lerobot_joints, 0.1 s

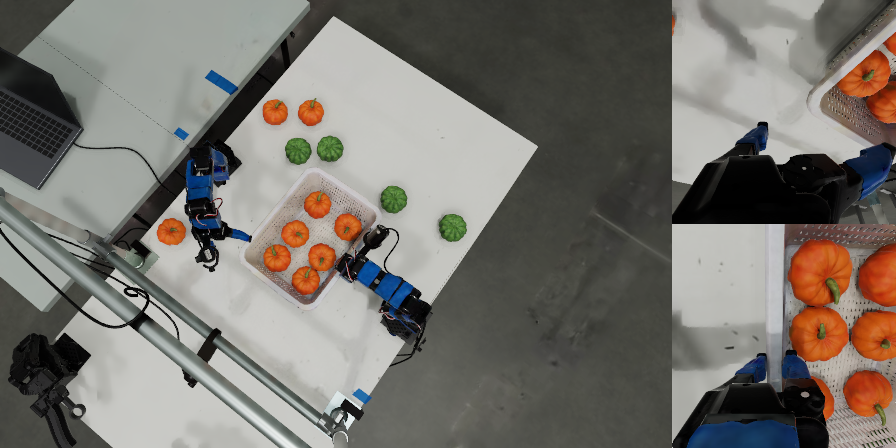R joints -1 -28 33 74 3, -12 -131 101, -1 21 -98, -6 97 21, 15. L joints 43 11 -31 90 87, -173 124 157, -24 -27 -93, 66 -75 4, 87. Camera -167 -240 1282, 19 16 -97, 64 -77 0
{"right_j1.pos": -0.6, "right_j2.pos": -28.3, "right_j3.pos": 32.9, "right_j4.pos": 73.6, "right_j5.pos": 3.2, "right_grip.pos": 13, "left_j1.pos": 42.5, "left_j2.pos": 10.6, "left_j3.pos": -31.4, "left_j4.pos": 90.3, "left_j5.pos": 87.3, "left_grip.pos": 78}

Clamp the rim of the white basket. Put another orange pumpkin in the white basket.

{"right_j1.pos": -0.2, "right_j2.pos": -28.5, "right_j3.pos": 33.7, "right_j4.pos": 73.6, "right_j5.pos": 3.1, "right_grip.pos": 0, "left_j1.pos": 53.5, "left_j2.pos": 1.3, "left_j3.pos": -21.4, "left_j4.pos": 90.8, "left_j5.pos": 74.5, "left_grip.pos": 82}
